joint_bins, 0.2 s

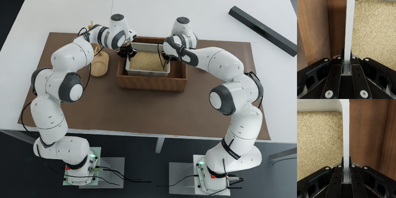R joints 9 27 16 -90 -1 117 26, 620 -109 104, -2 12 -99, -2 -99 -12, 9. L joints -4 24 -24 -94 6 118 -27, 625 159 103, -1 -9 -100, 5 -100 8, 9. Camera -163 -15 1139, 43 2 -90, 6 -100 1

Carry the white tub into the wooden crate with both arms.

128 130 128 128 128 128 128 0 128 128 129 127 129 128 128 0
